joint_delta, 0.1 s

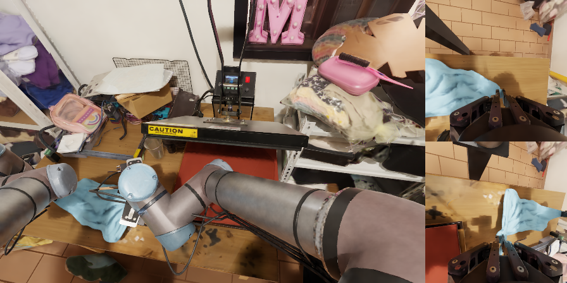R joints 140 -66 108 -159 -87 56, 319 303 114, 25 37 -89, 3 92 39, 8. L joints 113 -98 135 -135 -82 26, 291 608 118, 7 17 -98, 3 98 18, 9. Camera 73 1 752, 61 11 -78, 11 -99 -5

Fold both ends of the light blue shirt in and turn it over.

R505501489519488500492 L472478517512498471491
